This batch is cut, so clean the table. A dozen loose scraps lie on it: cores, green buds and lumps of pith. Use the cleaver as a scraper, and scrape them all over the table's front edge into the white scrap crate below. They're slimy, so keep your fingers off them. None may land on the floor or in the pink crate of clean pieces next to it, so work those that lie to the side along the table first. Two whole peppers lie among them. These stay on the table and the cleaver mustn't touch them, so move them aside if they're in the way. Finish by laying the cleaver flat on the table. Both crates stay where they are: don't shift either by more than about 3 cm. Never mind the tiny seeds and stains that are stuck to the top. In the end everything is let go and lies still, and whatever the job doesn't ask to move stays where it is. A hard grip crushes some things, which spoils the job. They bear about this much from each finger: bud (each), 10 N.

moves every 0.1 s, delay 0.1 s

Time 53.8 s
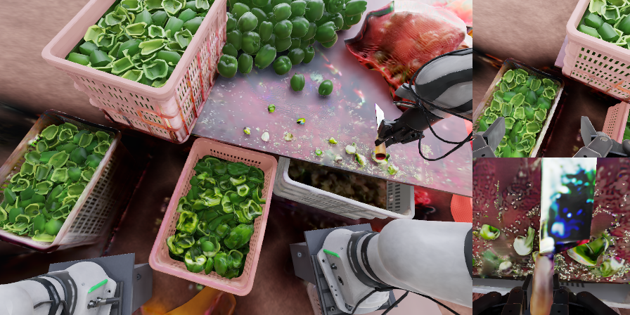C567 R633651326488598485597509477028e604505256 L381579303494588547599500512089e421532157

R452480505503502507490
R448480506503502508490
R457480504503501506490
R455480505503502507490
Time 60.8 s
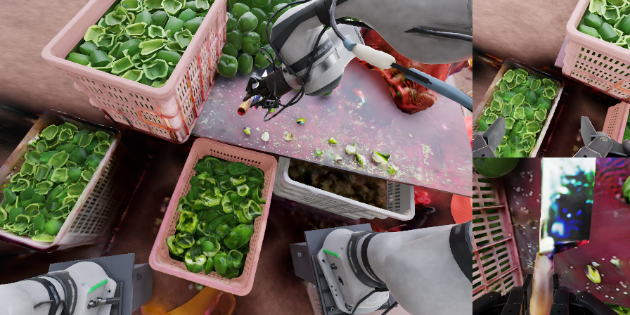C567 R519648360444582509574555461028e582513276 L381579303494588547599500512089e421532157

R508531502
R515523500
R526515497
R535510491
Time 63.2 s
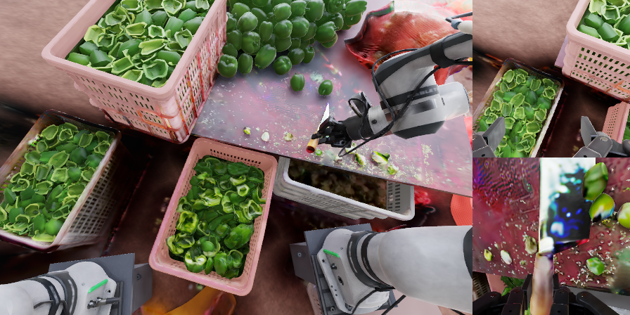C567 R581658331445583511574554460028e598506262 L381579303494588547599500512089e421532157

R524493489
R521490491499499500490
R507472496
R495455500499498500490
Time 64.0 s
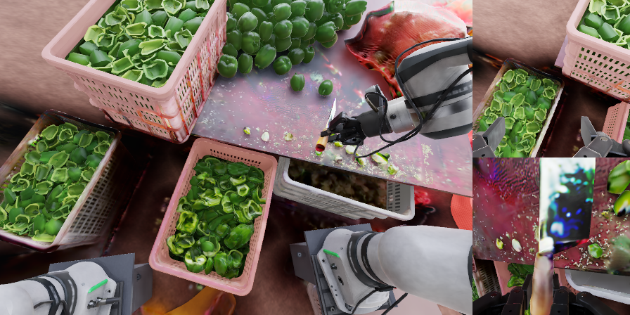C567 R581647329443582509574556463028e598503248 L381579303494588547599500512089e421532157

R454493489499494498490
R455497492499495498490
R455499495500495498490
R456501498500496497490
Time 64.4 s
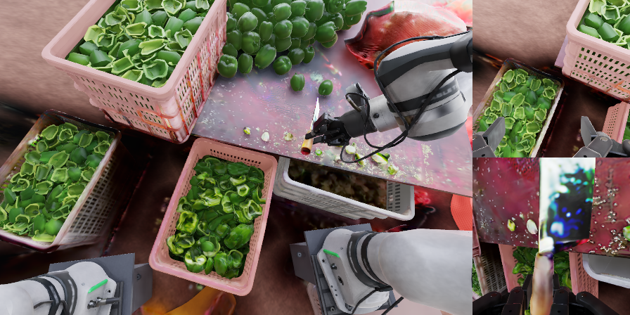C567 R566644324442582503577556469028e595503241 L381579303494588547599500512089e421532157

R456501499501496497490
R455501499501496497490
R454501499501496498490
R454501500501496498490
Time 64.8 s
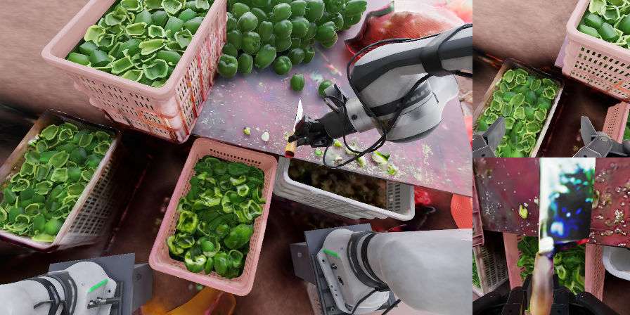C567 R552644321443582500579556475028e593503241 L381579303494588547599500512089e421532157

R453502502500495498490
R452502504500495498490
R451503506500495498490
R449504507500496498490
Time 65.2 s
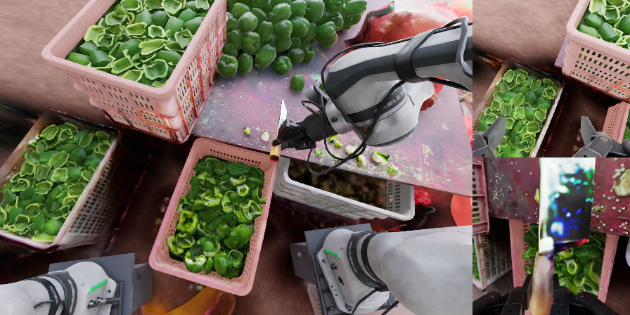C567 R539644318443582497581555481028e591503241 L381579303494588547599500512089e421532157

R447505506500496498490
R447505506500496499490
R446506506500495499490
R448506507500496499490
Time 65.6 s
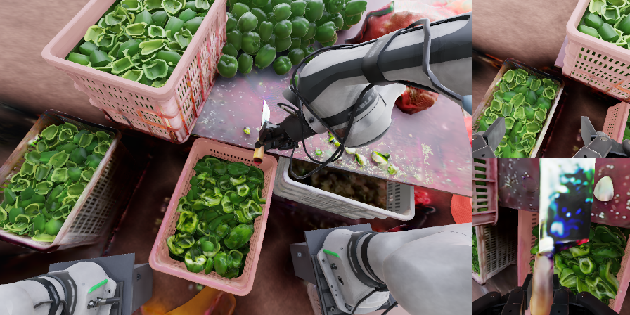C567 R526643316444583494582555487028e589503244 L381579303494588547599500512089e421532157

R452506508499497499490
R458506508499498499490
R464507509499498499490
R469508509
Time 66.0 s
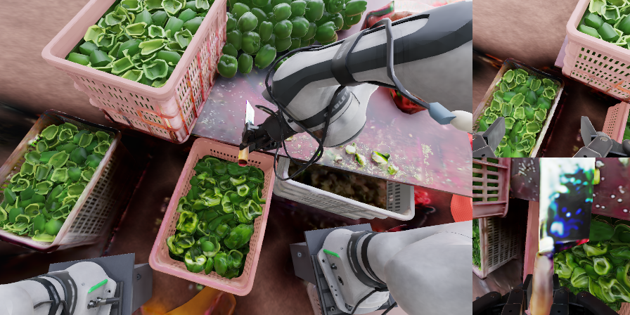C567 R514644314444583490583555492028e586504249 L381579303494588547599500512089e421532157

R473508509500500499490
R476508509
R478507509500500499490
R479506509
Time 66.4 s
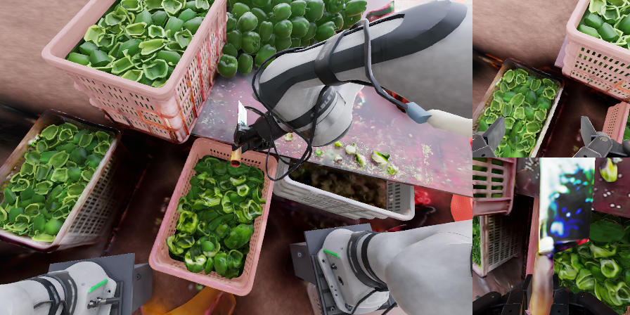C567 R509645314445583489583555494028e584505252 L381579303494588547599500512089e421532157

R479506509
R479506508500500499490
R481506508
R484505508
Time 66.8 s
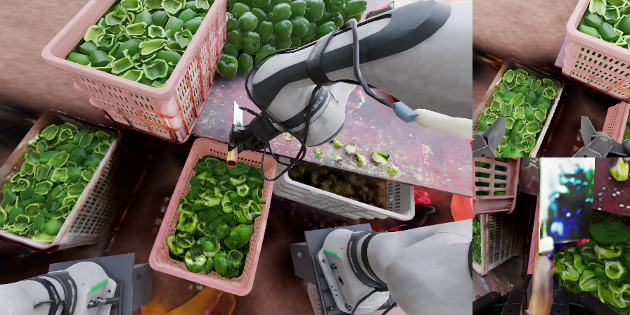C567 R506646314445583488583555495028e583505254 L381579303494588547599500512089e421532157

R487505509
R489504509
R489504509
R490504509
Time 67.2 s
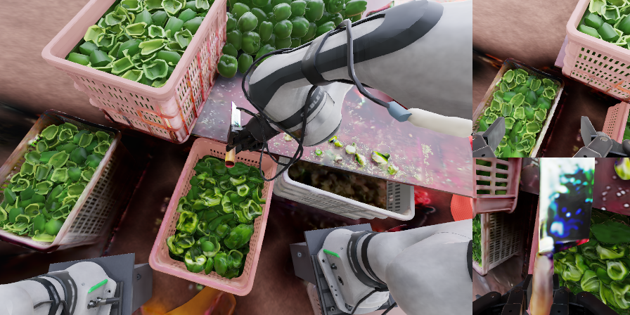C567 R505646314445583488583555495028e582506255 L381579303494588547599500512089e421532157

R491504507
R494503505
R498503503
R501501502
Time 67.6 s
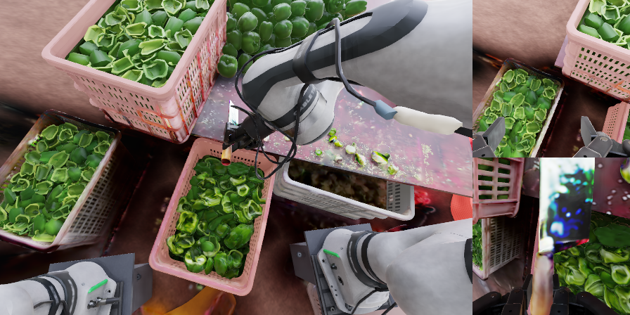C567 R502647316445583489584555494028e581506258 L381579303494588547599500512089e421532157

R502500501
R503499500
R502498499
R502498499
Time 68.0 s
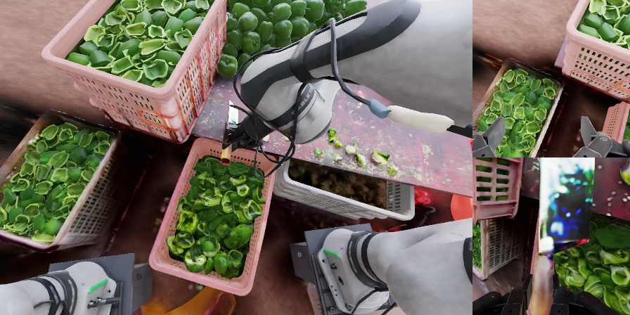C567 R502647316445583488584554494028e581507259 L381579303494588547599500512089e421532157

R501498498
R501498498
R501498498
R501498498
R501498499
R501498499
R501498499
R501499498
R501499498
R502500498
R502500498
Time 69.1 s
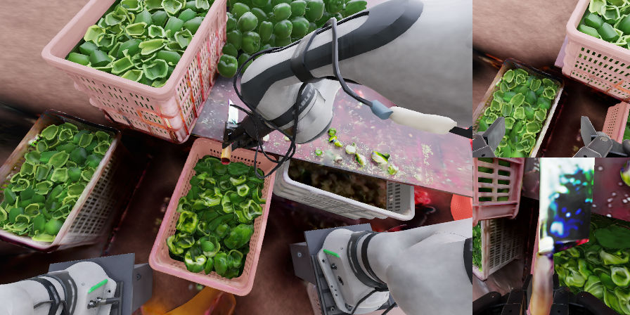C567 R502647317445583489584554494028e581507258 L381579303494588547599500512089e421532157

R501500498
hold
hold
hold
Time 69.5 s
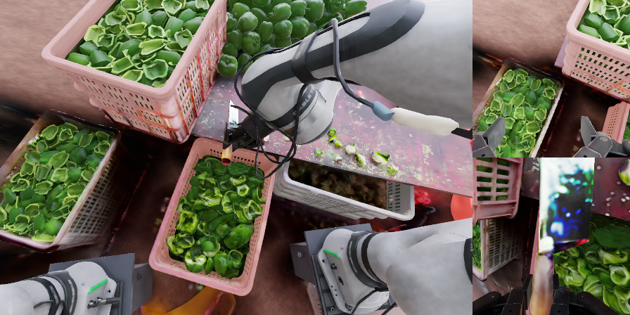C567 R503647316446583489584554494028e581507258 L381579303494588547599500512089e421532157

hold
R500512498
R501525497498500500490
R501531497
R500535499
R505531503
R510526506
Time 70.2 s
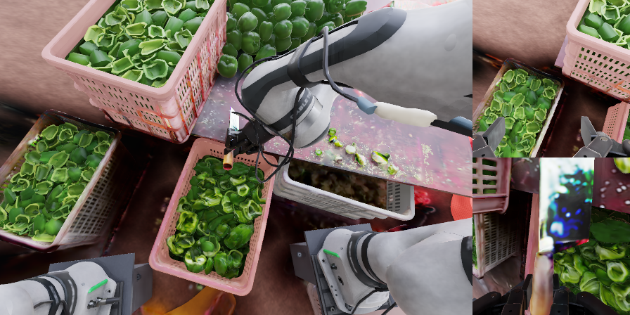C567 R504652313446583486584554493028e580507261 L381579303494588547599500512089e421532157

R522518508
R532512508
R541508507
R545504504
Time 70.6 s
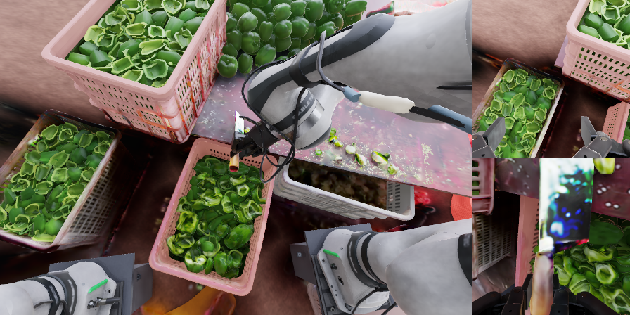C567 R511657314447583486585553493028e580508264 L381579303494588547599500512089e421532157

R546500501
R547499499
R548499497500498501490
R548498497
